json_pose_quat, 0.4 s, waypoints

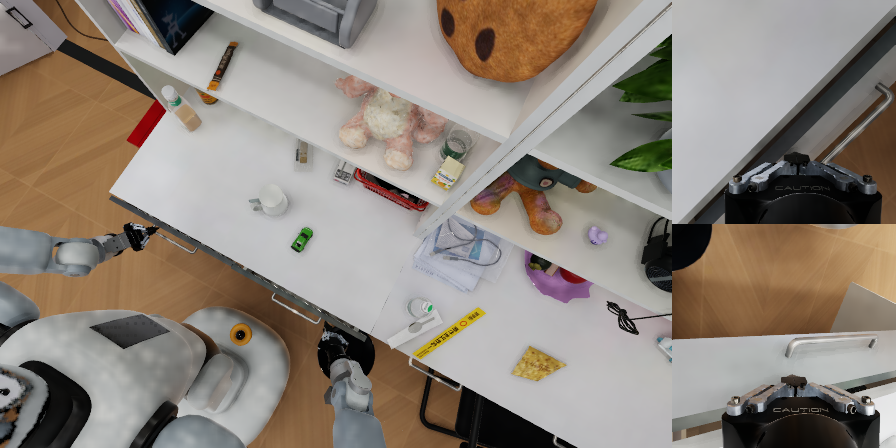R 273 -297 -32, 40 51 -76, -26 86 44, 0. L 263 356 -31, 53 1 -85, -58 -72 -37, 0. Camera 317 -306 1167, 21 11 -97, 49 -87 0
{"right": {"position": [0.273, -0.297, -0.032], "rotation": [0.235, -0.074, 0.936, 0.251], "gripper": 0.000}, "left": {"position": [0.263, 0.356, -0.031], "rotation": [0.106, -0.892, 0.358, -0.255], "gripper": 0.000}}

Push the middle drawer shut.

{"right": {"position": [0.293, -0.297, -0.030], "rotation": [0.242, -0.075, 0.934, 0.251]}, "left": {"position": [0.278, 0.359, -0.029], "rotation": [0.111, -0.890, 0.358, -0.259]}}
